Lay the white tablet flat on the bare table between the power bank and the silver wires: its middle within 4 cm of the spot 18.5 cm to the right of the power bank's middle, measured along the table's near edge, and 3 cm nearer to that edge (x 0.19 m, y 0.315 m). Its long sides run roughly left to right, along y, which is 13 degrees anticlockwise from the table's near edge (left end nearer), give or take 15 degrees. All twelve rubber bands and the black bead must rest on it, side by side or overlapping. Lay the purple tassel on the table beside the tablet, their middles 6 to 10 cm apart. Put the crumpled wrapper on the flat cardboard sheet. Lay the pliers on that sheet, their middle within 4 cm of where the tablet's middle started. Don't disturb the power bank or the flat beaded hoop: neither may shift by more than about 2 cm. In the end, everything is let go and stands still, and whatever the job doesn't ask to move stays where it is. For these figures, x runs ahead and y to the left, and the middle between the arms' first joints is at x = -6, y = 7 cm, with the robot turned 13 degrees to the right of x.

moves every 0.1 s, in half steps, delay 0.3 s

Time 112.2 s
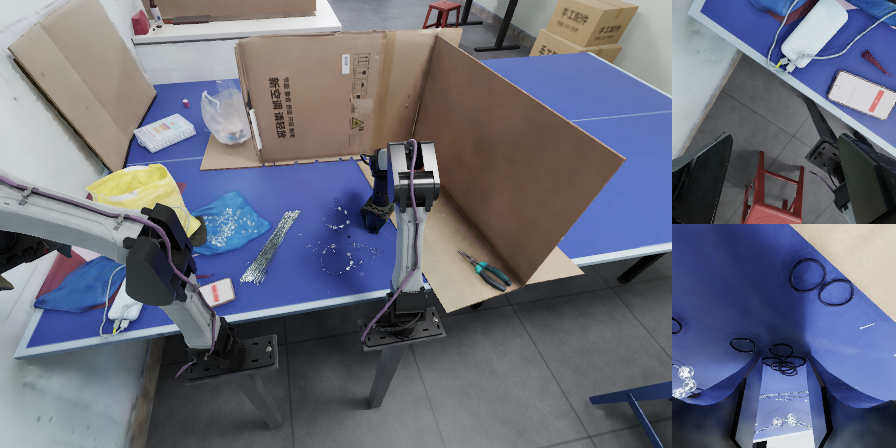C548 R529697425500600498584499446036 L367618333461583539571500571087

R497400530534500504500
R498420526528500502500
R498450516518500502500
R497464512512500501500
R497464512512500501500
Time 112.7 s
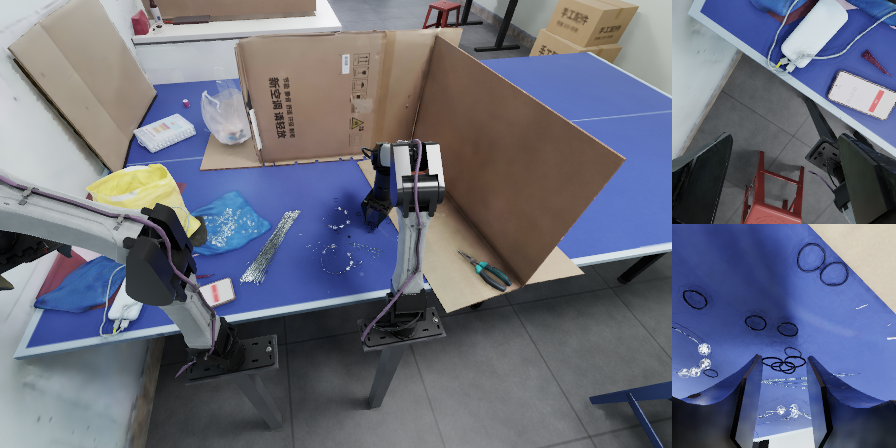C548 R529690427500600508584504446036 L367618333461583539571500571087

R497462512512500501500
R499464512512500501500
R500470510510500502500
R500482508
R499494504
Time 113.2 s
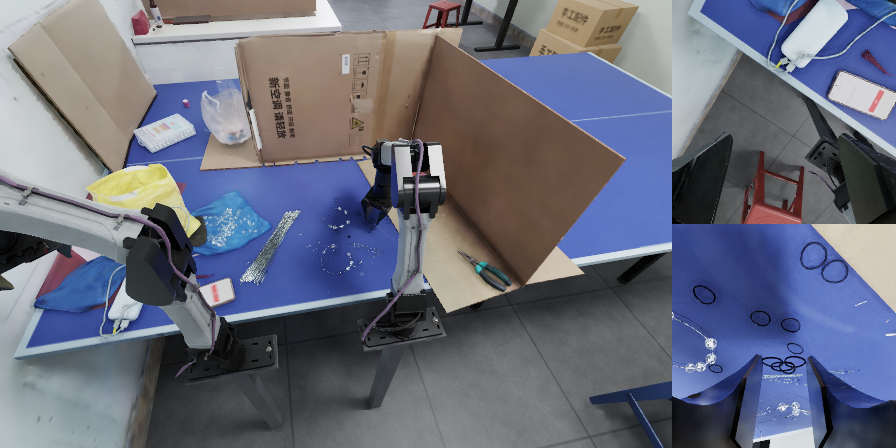C548 R529687427499599511584506447036 L367618333461583539571500571087

R497498503
R497498503
R499498504
R499498504
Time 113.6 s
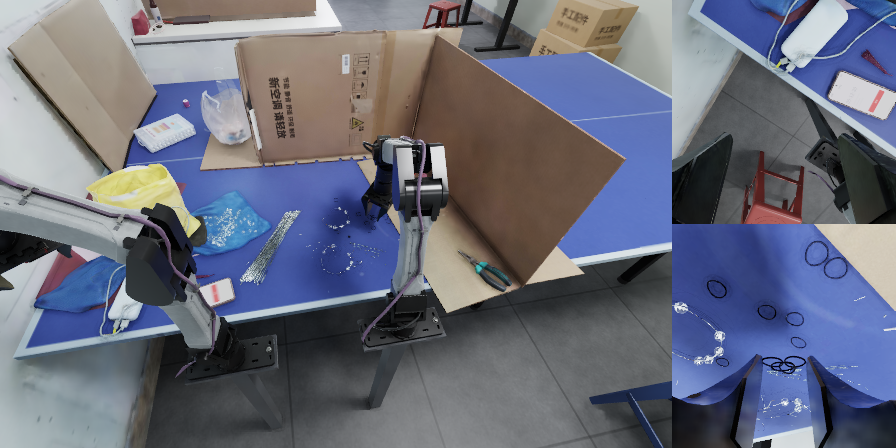C548 R529684428499599514584508447036 L367618333461583539571500571087

R497498503
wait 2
R499504496
R499504496
R499504496
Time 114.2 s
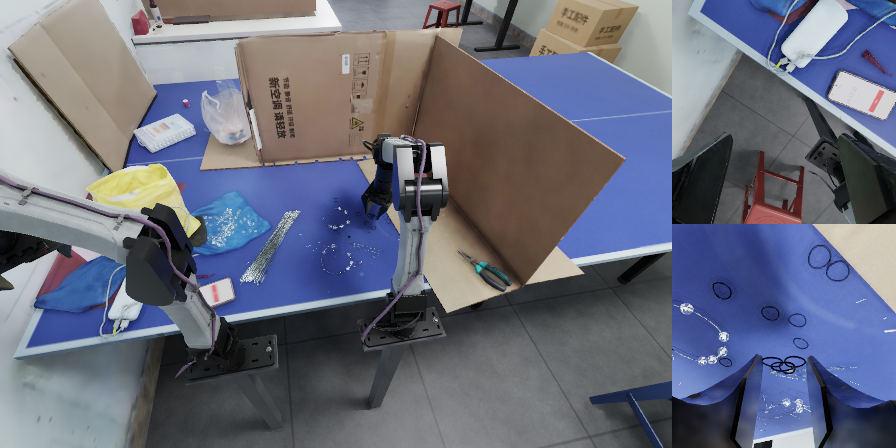C548 R529684429499599515584509447036 L367618333461583539571500571087

R481500492500490500500
R462498487502480498500
R437494481504466499500
R417490477507456497500
R414486474509452498500
R416484473511454498500
R420486471512454501500
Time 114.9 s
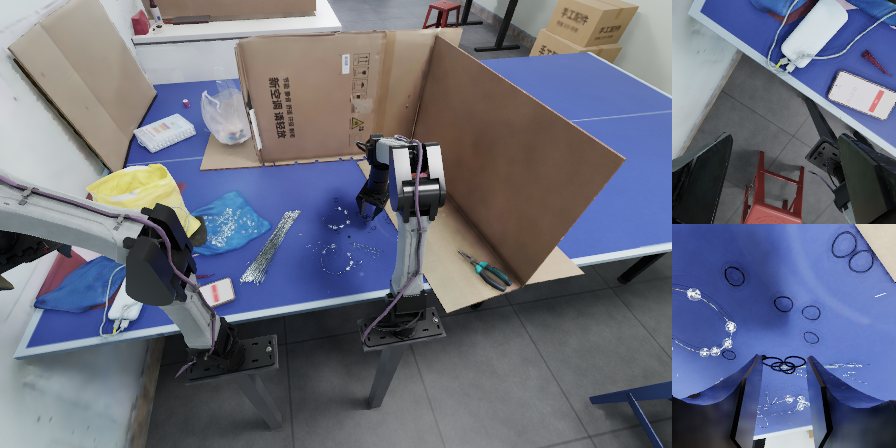C548 R522684428498599515589509455036 L367618333461583539571500571087

R421490470510454500500
R421496468510454500500
R419500467508454500500
R417500469510454500500
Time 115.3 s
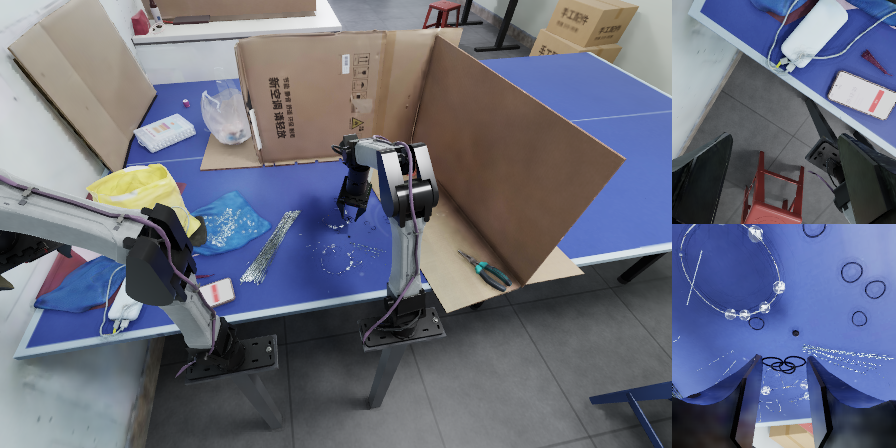C548 R508681423495598517597509478036 L367618333461583539571500571087

R417500469510454500500
R416500471512456503500
R418498473512456503500
R415498476512456503500
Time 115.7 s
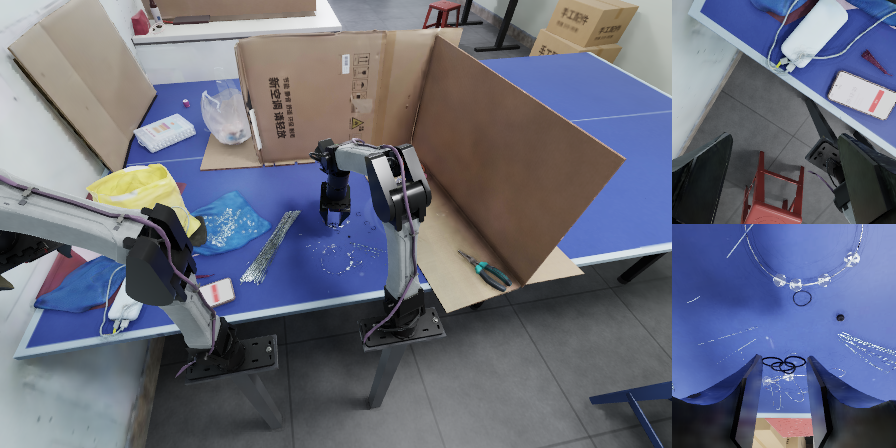C548 R494681417492598517600508502036 L367618333461583539571500571087

R413498478512456503500
R411500477511456505500
R413510476510456502500
R415516470508458502500
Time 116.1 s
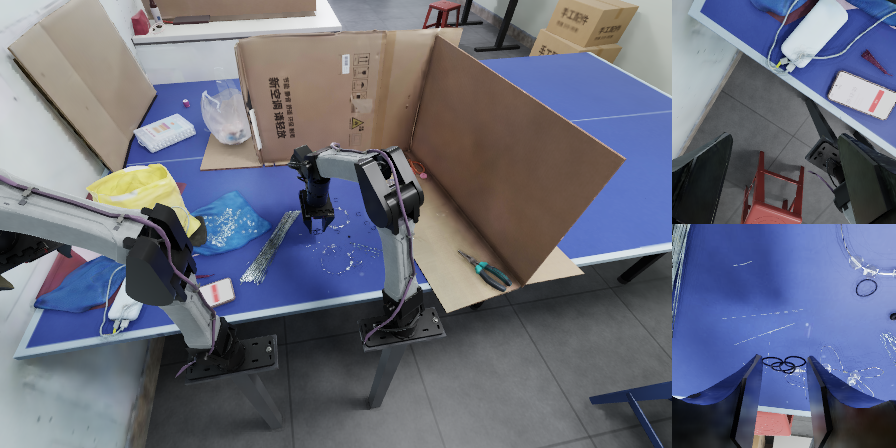C548 R482680410487598517597508525036 L367618333461583539571500571087

R413516470508458502500
R411512467508458502500
R411512467508456502500
R413512466508456502500
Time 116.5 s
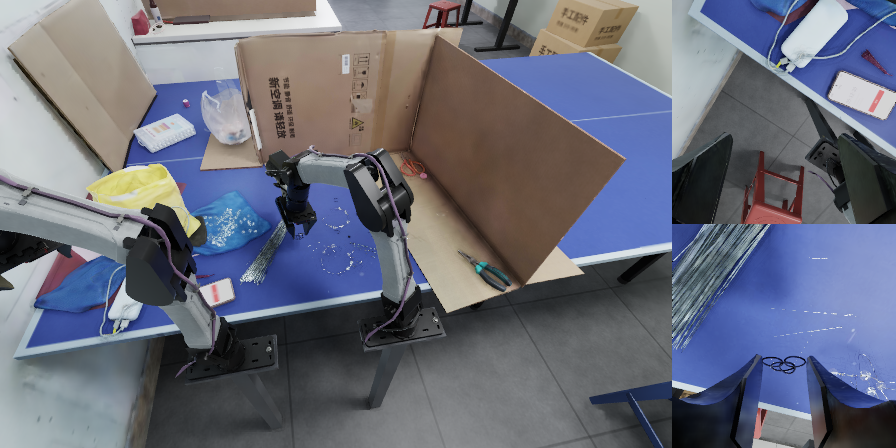C548 R469679403483597517589508546036 L367618333461583539571500571087

R417514460508456502500
R420516457506458501500
R420516455506458501500
R420516453506456501500
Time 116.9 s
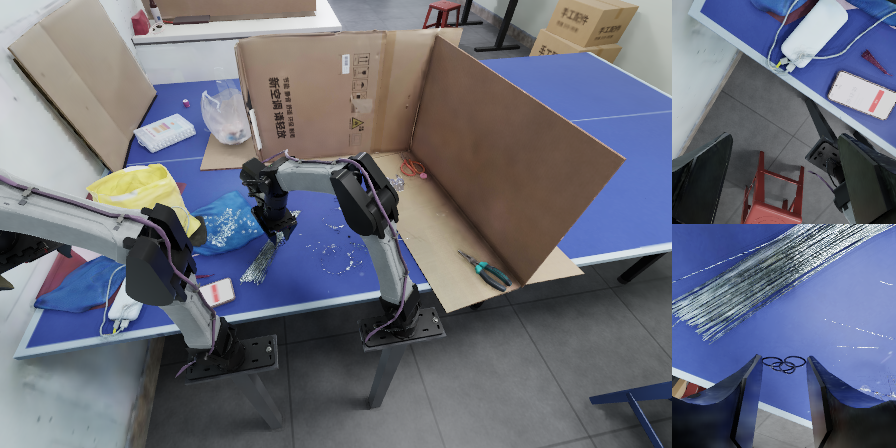C548 R456679397478596516577507564036 L367618333461583539571500571087

R423518450504456499500
R425518444504456499500
R427518442504456499500
R432522439503456497500
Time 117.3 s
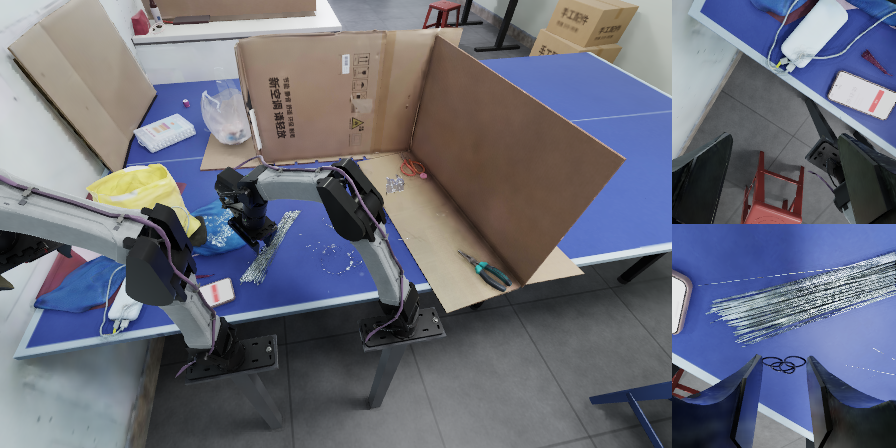C548 R443679389473595515561505579036 L367618333461583539571500571087

R432524437503456497500
R435528436503456497500
R438530432501456494500
R440536433501454494500
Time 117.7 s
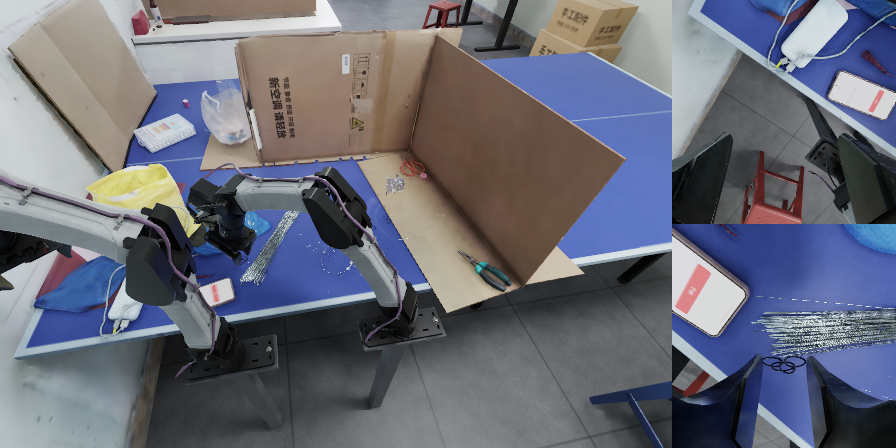C548 R431679380470595512543502590036 L367618333461583539571500571087

R440540433501454494500
R458550441500462492500
R470554452498468489500
R488556471499480487500
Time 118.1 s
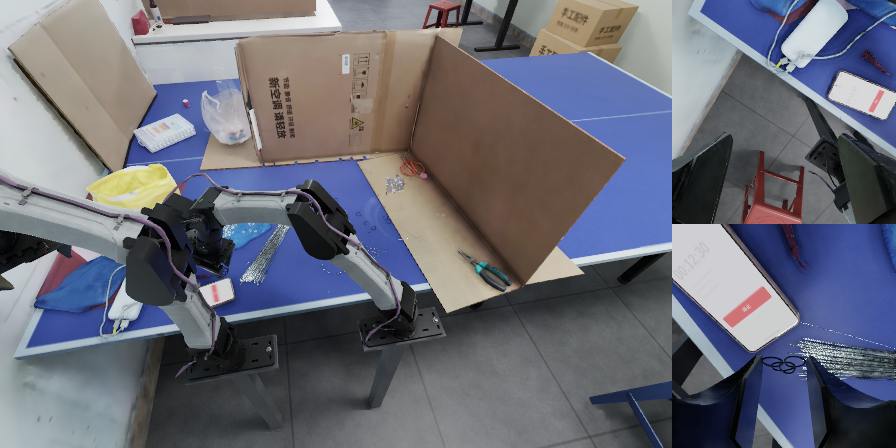C548 R420680370468594508523500597036 L367618333461583539571500571087

R498556483497488487500
R504550491496492489500
R502544490498494491500
R500536492497494495500
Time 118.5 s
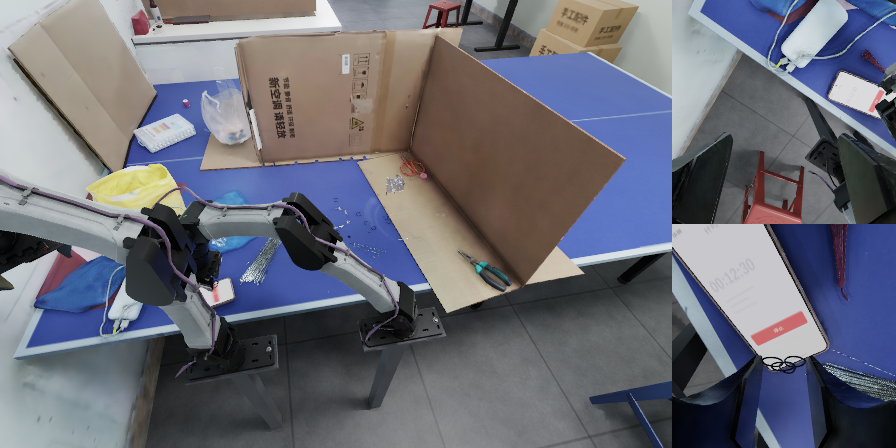C548 R415685364470595504510498600036 L367618333461583539571500571087

R498532491497494495500
R500532492497496495514
R500532492497496495510
R498530491497496495506
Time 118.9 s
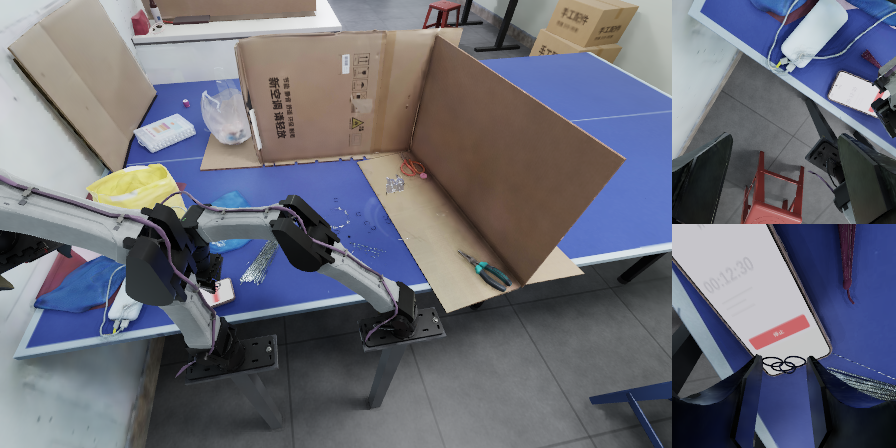C548 R416687364472596504509499600036 L367618333461583539571500571087

R498530491497496495500
R498530491497496497500
R500524492
R500514492
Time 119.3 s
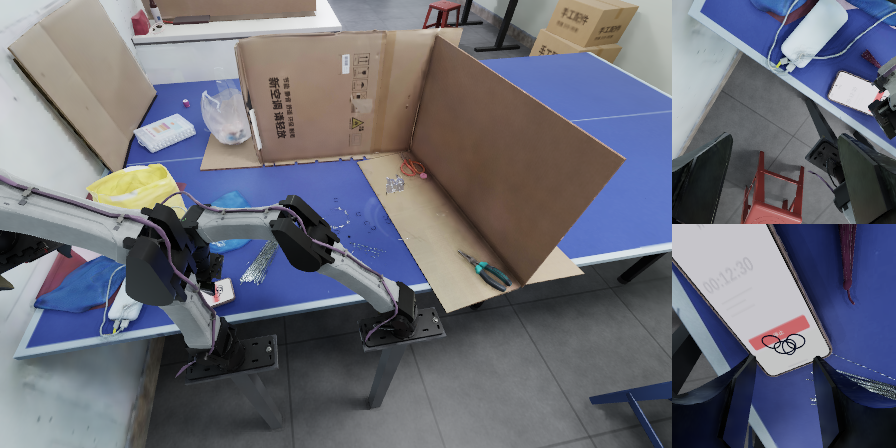C548 R416688364472596504509498600046 L367618333461583539571500571087

R499494494500498502500
R497478497501498506500
R494450499503498513495
R489422502504500517495
